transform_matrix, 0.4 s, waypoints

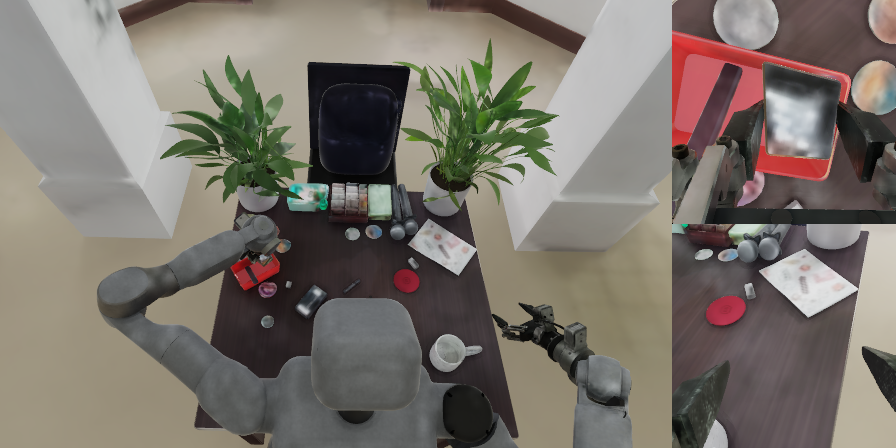R 301 -437 207, 75 34 -57, 41 -91 -1, 88. L 522 293 82, 31 15 -94, 73 -68 13, 46. Camera -154 47 1286, 56 0 -83, 3 -100 2
right matrix: 0.522 0.414 0.746 0.301 0.229 -0.910 0.345 -0.437 0.822 -0.009 -0.570 0.207; gripper: 0.088
left matrix: 0.614 0.726 0.309 0.522 0.722 -0.675 0.153 0.293 0.320 0.129 -0.939 0.082; gripper: 0.046

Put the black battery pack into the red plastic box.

left matrix: 0.585 0.756 0.292 0.518 0.750 -0.642 0.159 0.293 0.308 0.126 -0.943 0.060; gripper: 0.000
